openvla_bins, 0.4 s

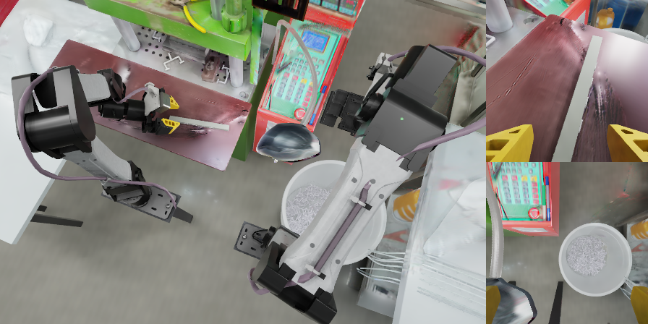R 227 -82 565, 18 -18 97, 94 33 -11, 94. L -196 -135 847, 86 4 52, 13 95 -28, 50. Camera 827, 0 -27 -96

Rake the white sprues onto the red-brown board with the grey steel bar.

128 128 128 128 128 128 255 123 131 146 127 128 126 133
